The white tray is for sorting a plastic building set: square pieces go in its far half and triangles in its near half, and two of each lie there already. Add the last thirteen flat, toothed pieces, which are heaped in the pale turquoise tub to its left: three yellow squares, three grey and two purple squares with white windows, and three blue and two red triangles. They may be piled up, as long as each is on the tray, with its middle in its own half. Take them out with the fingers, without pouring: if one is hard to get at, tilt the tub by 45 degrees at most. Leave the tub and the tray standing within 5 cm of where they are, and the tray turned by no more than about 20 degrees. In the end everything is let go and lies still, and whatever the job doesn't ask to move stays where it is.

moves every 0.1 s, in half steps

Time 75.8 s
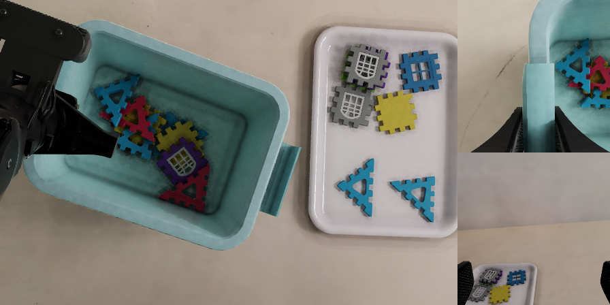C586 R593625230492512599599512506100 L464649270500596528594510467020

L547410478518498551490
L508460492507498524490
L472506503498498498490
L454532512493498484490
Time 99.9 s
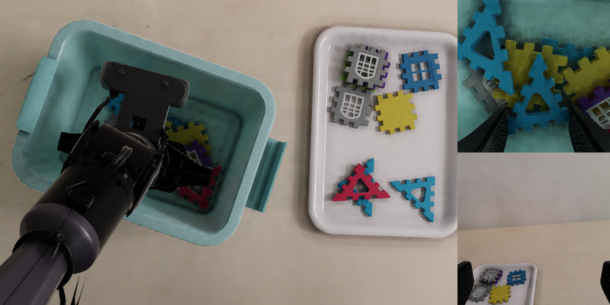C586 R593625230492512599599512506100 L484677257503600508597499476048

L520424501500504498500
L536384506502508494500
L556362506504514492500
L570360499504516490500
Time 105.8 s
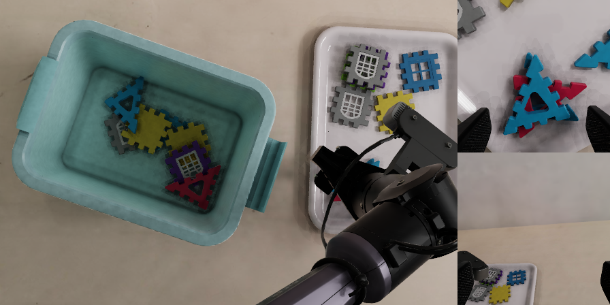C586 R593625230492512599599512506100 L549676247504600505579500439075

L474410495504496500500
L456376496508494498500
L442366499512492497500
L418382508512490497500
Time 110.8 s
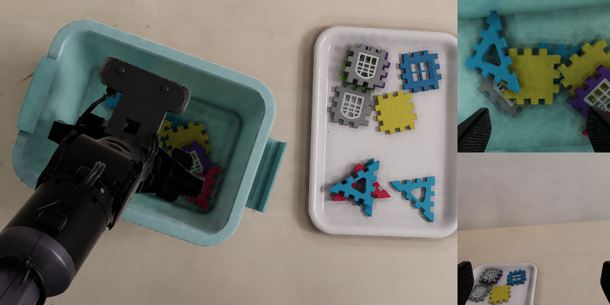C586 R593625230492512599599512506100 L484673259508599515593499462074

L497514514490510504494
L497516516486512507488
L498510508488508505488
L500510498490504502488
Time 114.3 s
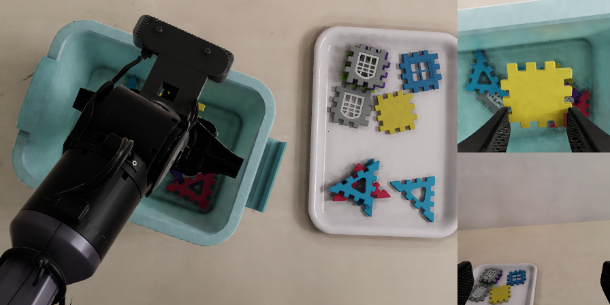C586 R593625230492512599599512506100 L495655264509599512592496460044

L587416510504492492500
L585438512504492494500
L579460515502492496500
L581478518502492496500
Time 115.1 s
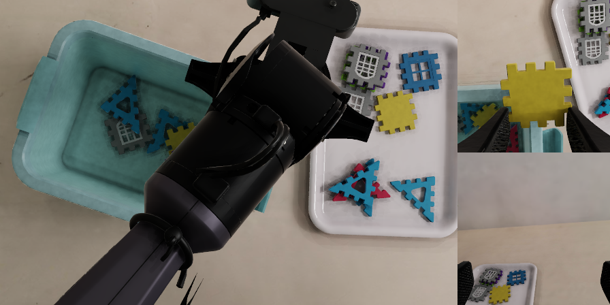C586 R593625230492512599599512506100 L522645271515598515594491468044

L579518525504496498500
L577526525504496498500
L577530523504496498500
L573534523504494498500
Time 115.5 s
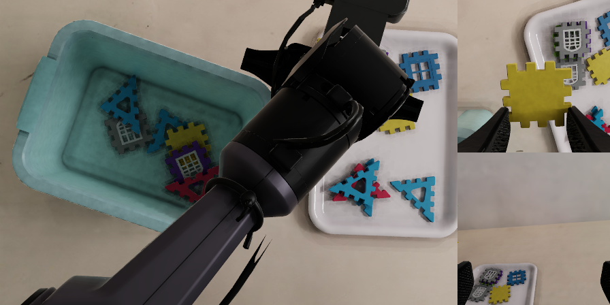C586 R593625230492512599599512506100 L535650276516597516595489470044

L571540519504494498500
L567544517504494498500
L563544515504496496500
L544530510
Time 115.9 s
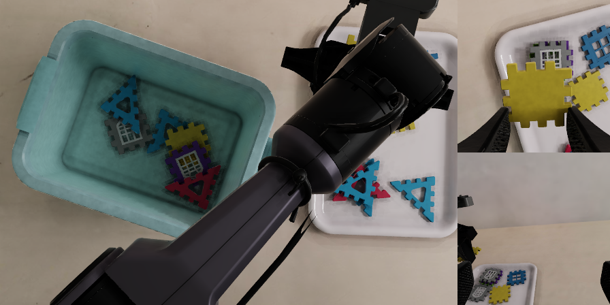C586 R593625230492512599599512506100 L545659279517597517596488473044

L534526508
L528524507504498498500
L526524505
L524520503
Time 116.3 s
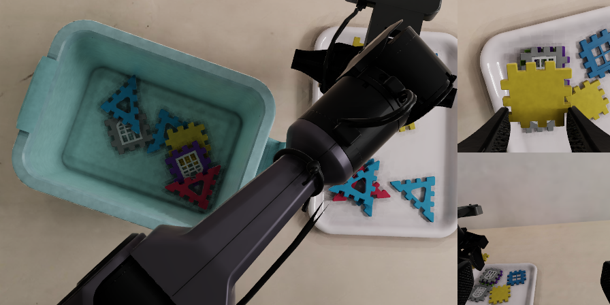C586 R593625230492512599599512506100 L548664280517597516596488474044

L524514505506500498500
L524508507508500498500
L522506507508500498500
L520504507508500496500
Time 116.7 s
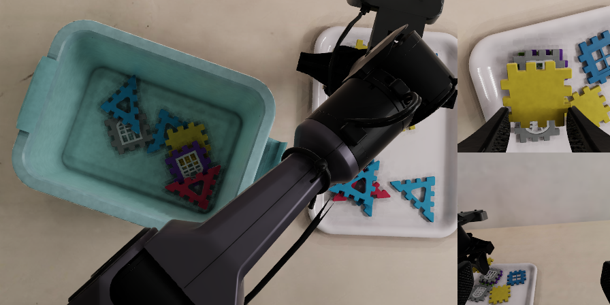C586 R593625230492512599599512506100 L550668280517597516596488475044

L520504507506500496500
L520504507506500496500
L516502505506500498500
L514496501
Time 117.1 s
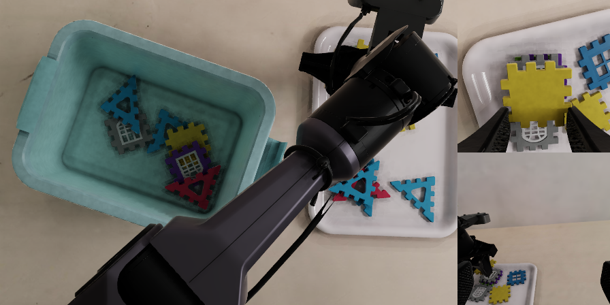C586 R593625230492512599599512506100 L551670281517597517596488475044

L514490501506500498500
L514488503506500498500
L512490503506500498500
L508492502
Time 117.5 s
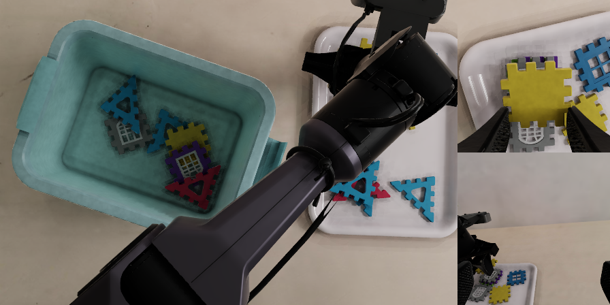C586 R593625230492512599599512506100 L552669281517597518596487475044

L506494500
L506494502
L504494502
L502494502
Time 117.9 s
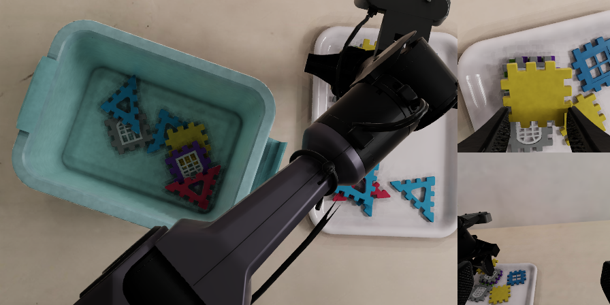C586 R593625230492512599599512506100 L552669281517597519596488475044

L502496502
L502496502
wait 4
L500506500
L500514500500502502500
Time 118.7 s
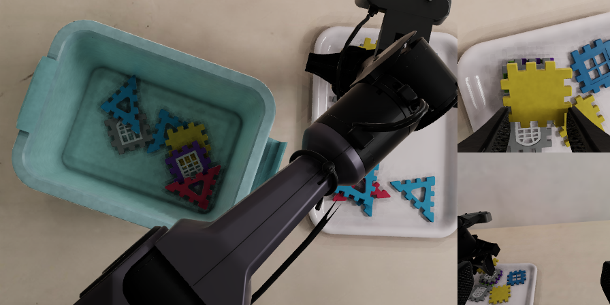C586 R593625230492512599599512506100 L553669281518596519596487475044

L498520500
L498526498
L496532498498502506500
L496536496496502506500
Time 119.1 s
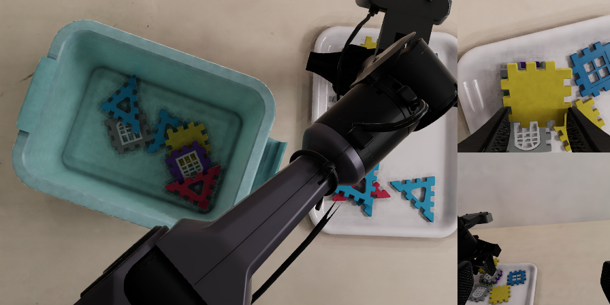C586 R593625230492512599599512506100 L553671282518596520596487475044

L494538494496502508500
L496528494496502506500
L496520496
L496514496
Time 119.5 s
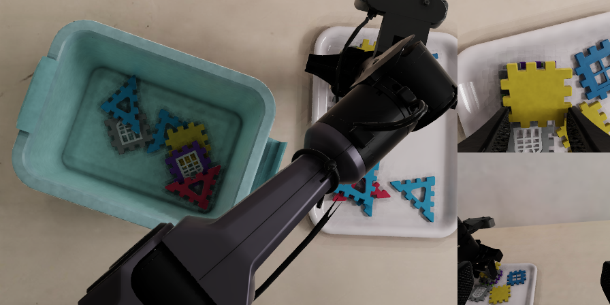C586 R593625230492512599599512506100 L553673282517597520596488474044

L494514494
L494514494
L494514494
L494512494
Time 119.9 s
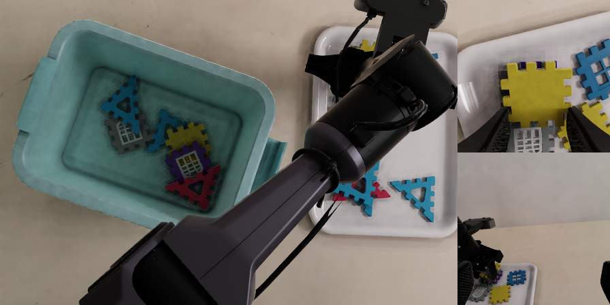C586 R593625230492512599599512506100 L553674281516597519596489474044

L494508496
L496504498
hold
hold
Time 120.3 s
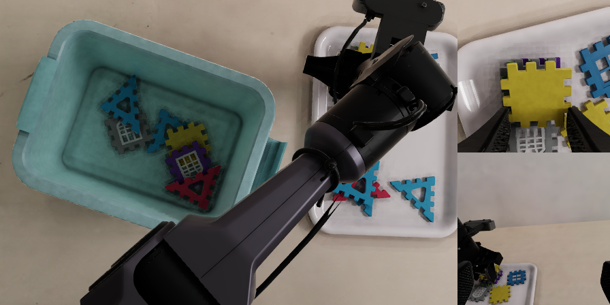C586 R593625230492512599599512506100 L552675281515597518596490474044

hold
L500500500500500500532
L500500500500500500532
L500500500500500500521
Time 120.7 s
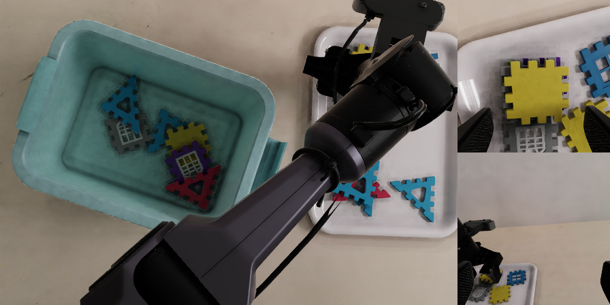C586 R593625230492512599599512506100 L552675281515597518596490474073

hold
hold
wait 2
L476464503502500500500
L452428506
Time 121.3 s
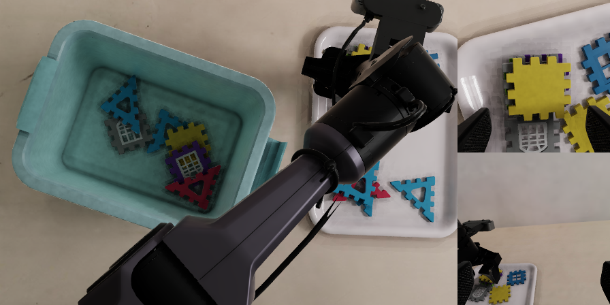C586 R593625230492512599599512506100 L551673280514597518596491473075

L426400511506500502500
L413388520508500504500
L399398517508500506500
L390410509504502508500
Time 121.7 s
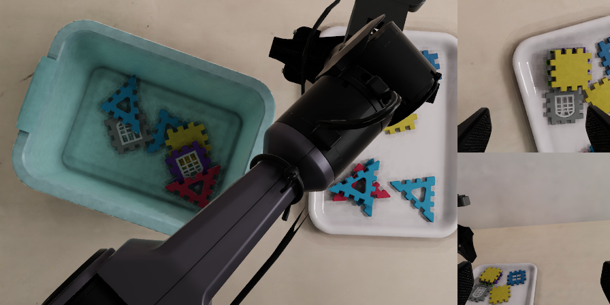C586 R593625230492512599599512506100 L538656282513597521596493472075

L394432499502502508500
L402448492500502506500
L411460490498502506500
L415472484498504506500
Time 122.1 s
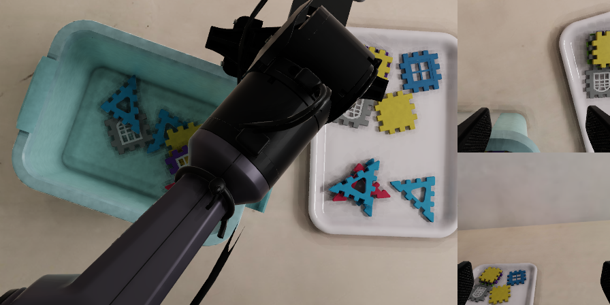C586 R593625230492512599599512506100 L522648280509598520596497471075

L415482478496504504500
L415488474494502504500
L421502473494502502500
L425514471494500500500
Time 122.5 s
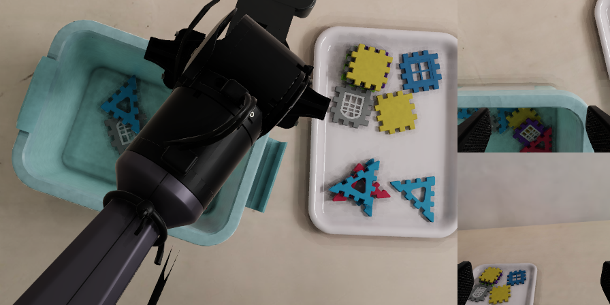C586 R593625230492512599599512506100 L508646275505599516595501468075

L431522469494502500500
L437536469494500498500
L443544471494500498500
L457540478
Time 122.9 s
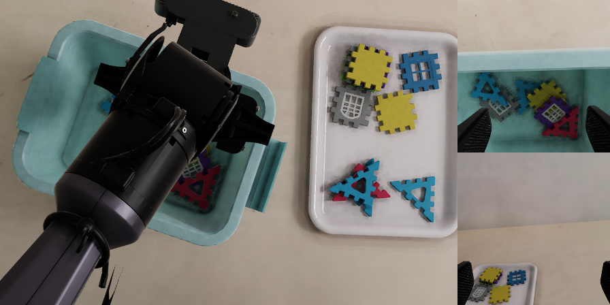C586 R593625230492512599599512506100 L497653269502599510594501467075

L465542482498498496500
L467544483498498496500
L471546483
L473544485498498496500
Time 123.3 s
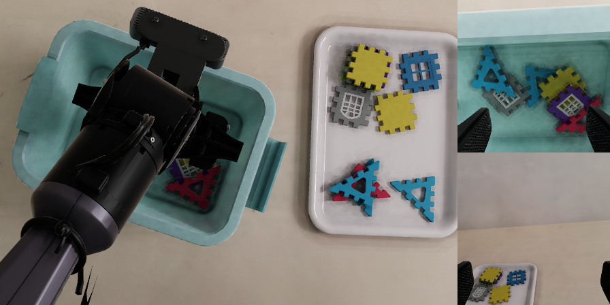C586 R593625230492512599599512506100 L491661265502600507594501466075

L486526493
L488522495
L490522496
L488524495
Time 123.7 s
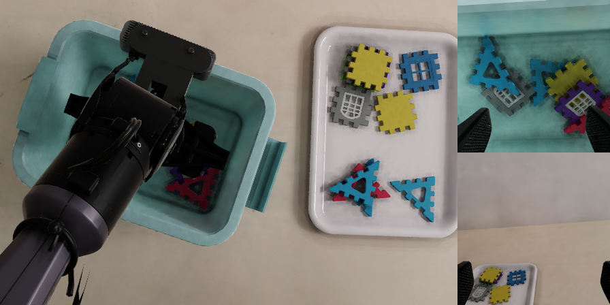C586 R593625230492512599599512506100 L488665263502600506594500466075

L492516498
L494512498
L494512498
L494514498
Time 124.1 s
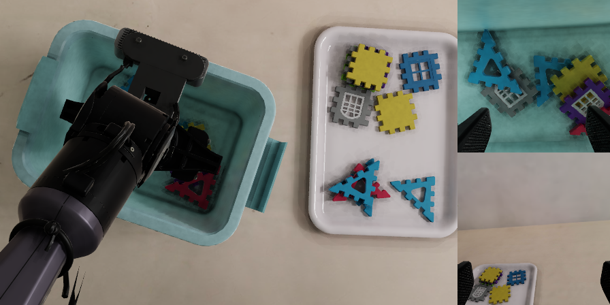C586 R593625230492512599599512506100 L487668262502600506594500466075

L494514498502496498500
L494512498
L494512498
L494510500
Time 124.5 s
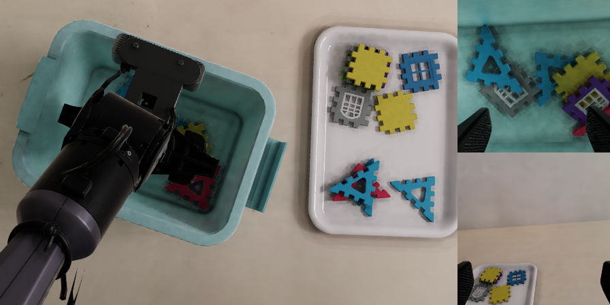C586 R593625230492512599599512506100 L486669262502600507594500466075

L496506502
L496504502
L498504502
L498504502
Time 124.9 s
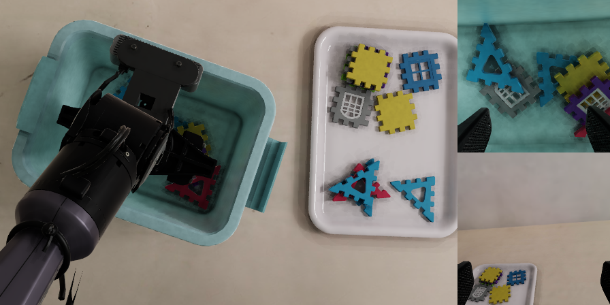C586 R593625230492512599599512506100 L486670262502600507594500466075

hold
hold
hold
hold
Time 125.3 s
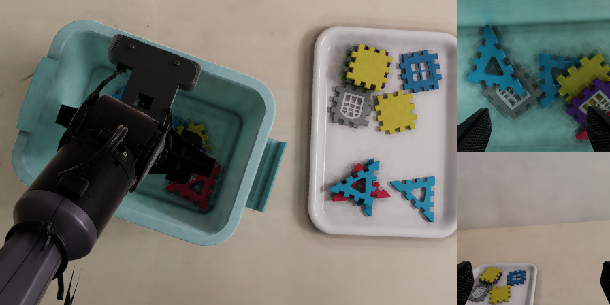C586 R593625230492512599599512506100 L486670262503600507594500467075

hold
L509504514504498496523
L517510527510498492523
L526514539512500489512
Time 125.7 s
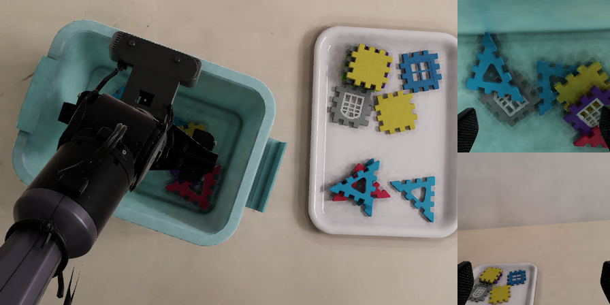C586 R593625230492512599599512506100 L487671264505599510595498468097

L528516543514500489500
L521510531510502492500
L519508531510502492500
L519508531510502494500
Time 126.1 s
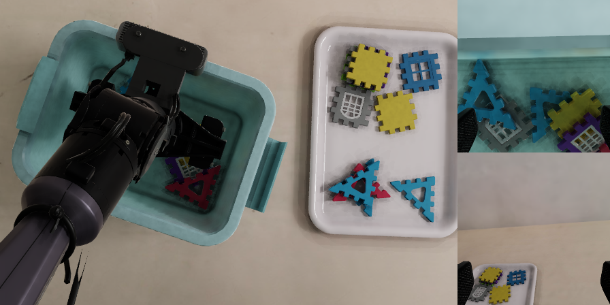C586 R593625230492512599599512506100 L490673268510598515595495468097

L519508533510502494500
L515506525508502496500
L511508518506502496500
L508514510
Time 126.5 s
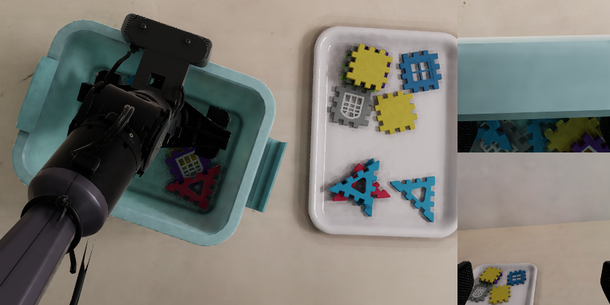C586 R593625230492512599599512506100 L492674271513597519595494468097

L506518508
L504520504
L502522502
L500518500
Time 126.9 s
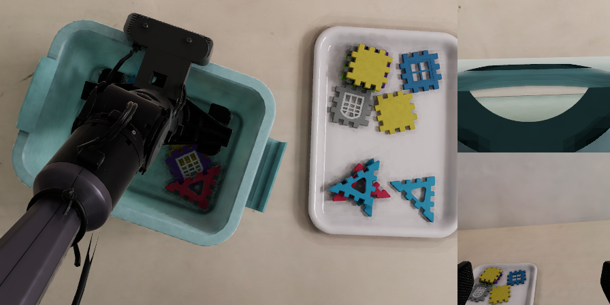C586 R593625230492512599599512506100 L492677272513597520595494468097

L500512500
L500508500
L500506500
L500506500
L500506500
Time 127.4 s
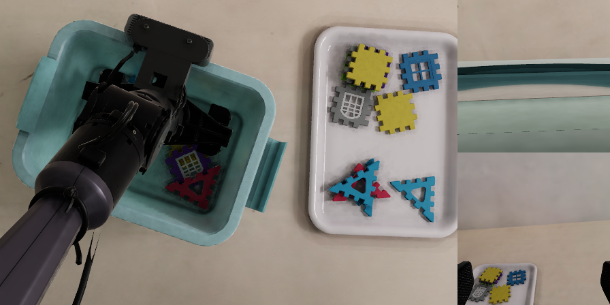C586 R593625230492512599599512506100 L492677272513597520595494468097

L500506500
L500504500
hold
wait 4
L504498492500500492500
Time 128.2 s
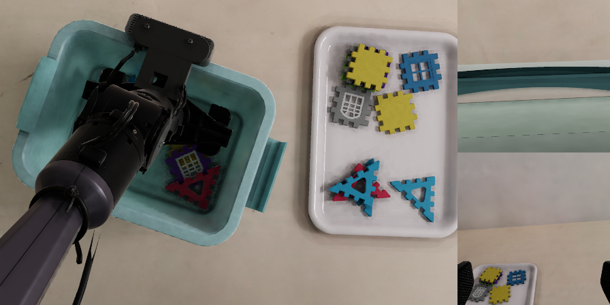C586 R593625230492512599599512506100 L492677273514597520594494467097

L507494482499498484500
L509492476501498478500
L511490469499498476500
L510490464497498476500
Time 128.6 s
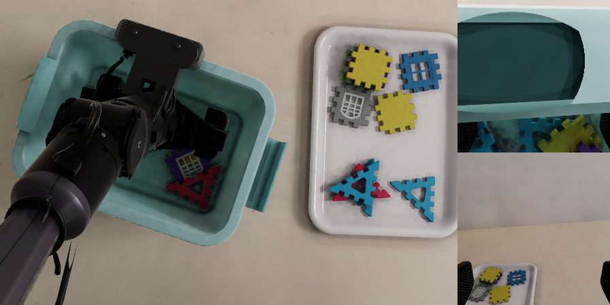C586 R593625230492512599599512506100 L493676271524594522593483468097

L510490462497498476500
L510490460497498476500
L510490462497500476500
L508490462495500478500
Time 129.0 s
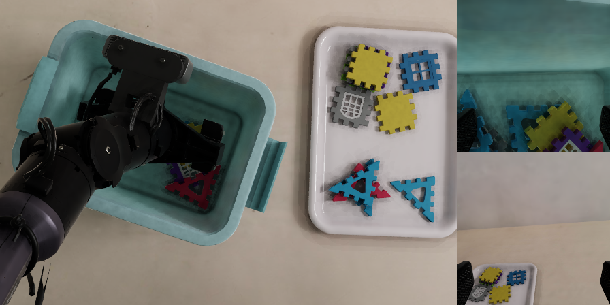C586 R593625230492512599599512506100 L495675268536590524591472469097

L510490460495500478500
L510490462495500478500
L510490462495500478500
L511482467495502482500
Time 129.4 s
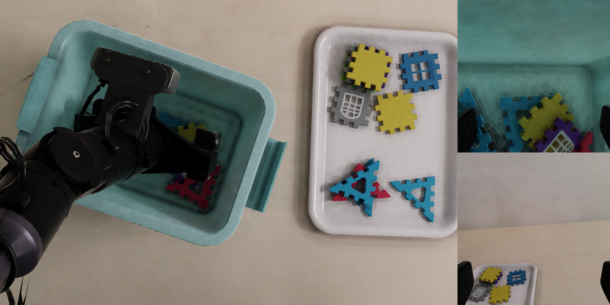C586 R593625230492512599599512506100 L495673266544586526588464470097

L511476469493504488500
L503462474492512502500
L491448480495520516500
L481450489495526528500
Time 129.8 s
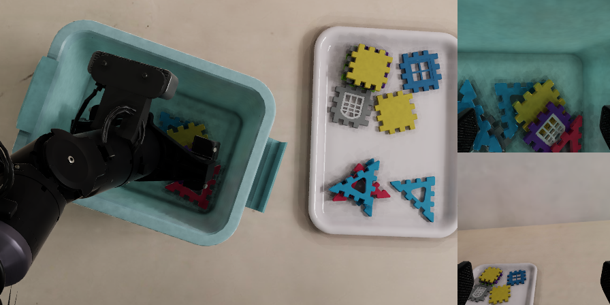C586 R593625230492512599599512506100 L494670263542588520588465468097

L478460493498530534500
L478480491496532536500
L476492491496532536500
L476504491496530536500
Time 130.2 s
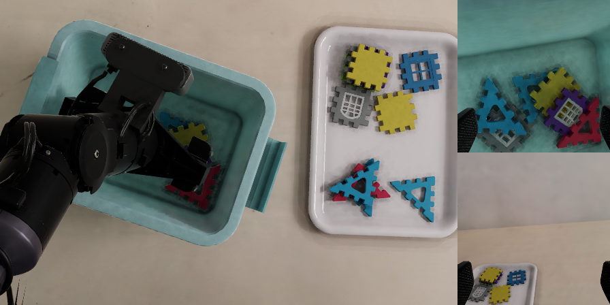C586 R593625230492512599599512506100 L490668263528595513587481454097

L478512491496528534500
L482510491495522528500
L486508493497518520500
L488506495499514516500
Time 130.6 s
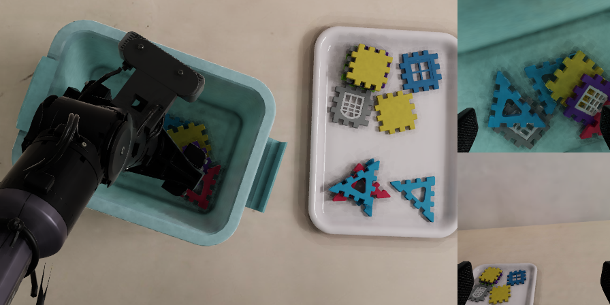C586 R593625230492512599599512506100 L487671263516598509583492445097

L490506494499512514500
L492504496499510514500
L490504496499510514500
L492500496499508512500
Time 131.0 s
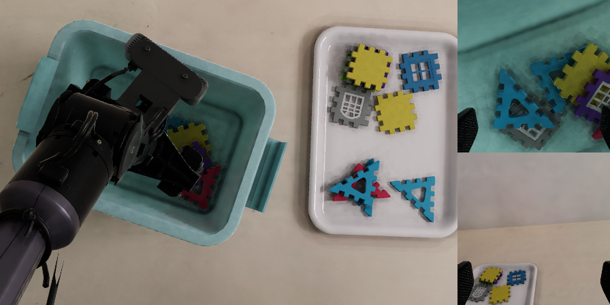C586 R593625230492512599599512506100 L485674263510599507581496441097

L496496496500506508500
L500492496500504504500
L502490496
L502490496
L502490496
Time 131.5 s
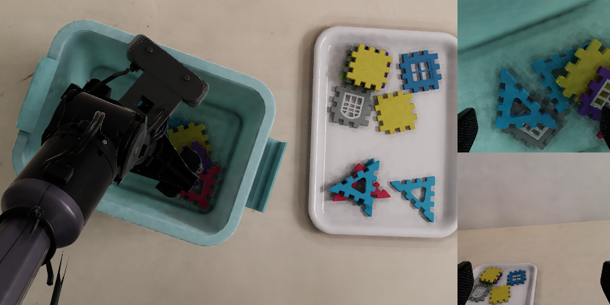C586 R593625230492512599599512506100 L485674263508599507580498440097

L502490496
L500490498
L500490500
L500492502
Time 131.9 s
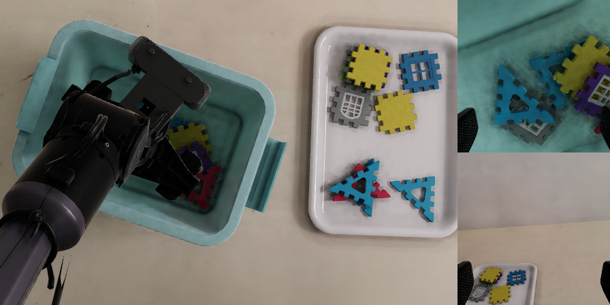C586 R593625230492512599599512506100 L485673262507600506579498439097

L500496502
hold
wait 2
L506502504506494492500
L510504508513488481500
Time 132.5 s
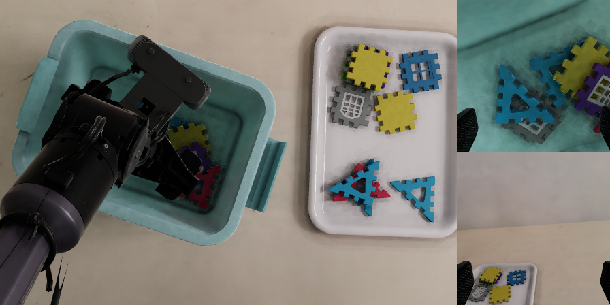C586 R593625230492512599599512506100 L485673262508599508580498440097

L512506507517484475500
L515506513521480471500
L515504517523478471500
L513504519523478469500
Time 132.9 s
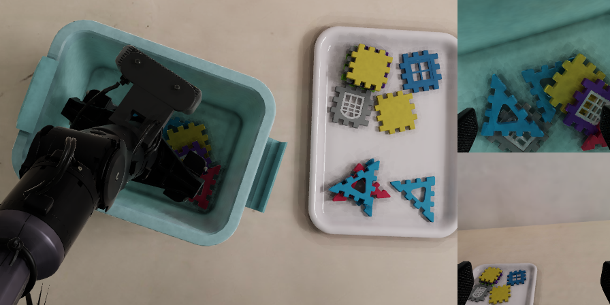C586 R593625230492512599599512506100 L488673262520597517584492446097

L507508516517484479500
L501514512511490487500
L496516510506492496500
L494522506504494498500
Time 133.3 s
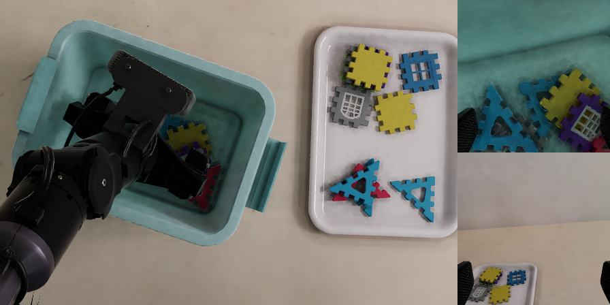C586 R593625230492512599599512506100 L490674264528593525586488450097

L492524504
L492520502
L490516502
L490512502
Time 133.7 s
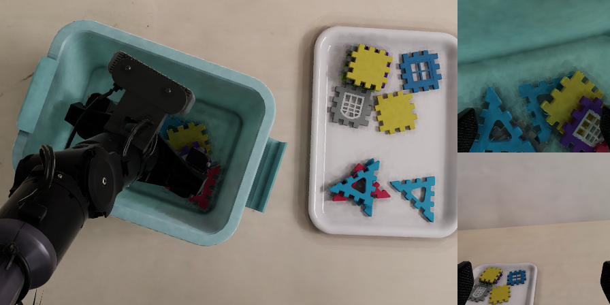C586 R593625230492512599599512506100 L490676264528592526586488450097

L490512502
L490512502
L490512502
L492510500
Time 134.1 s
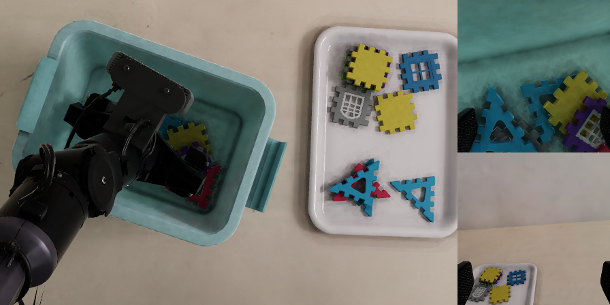C586 R593625230492512599599512506100 L489677264528592526586488451097

L494506500
hold
hold
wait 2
L507498488492502500500
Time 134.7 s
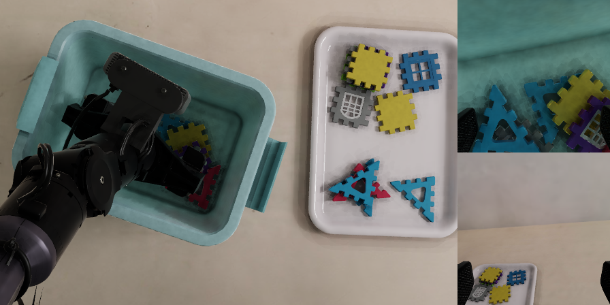C586 R593625230492512599599512506100 L489677264528592526587488452097

L515496475484504499500
L519496467478504499500
L522494463476506499500
L521494467480506501500
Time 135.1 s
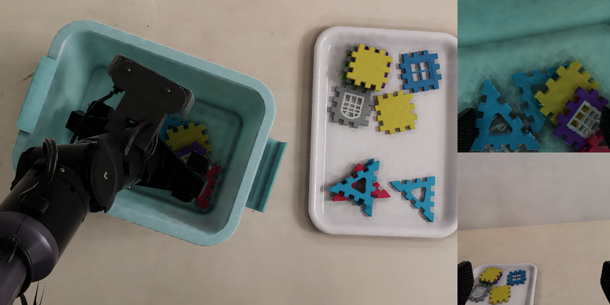C586 R593625230492512599599512506100 L490677261528594518587483453097

L521496471482506501500
L515488479488506501500
L511482485492506500500
L502466492494498504500
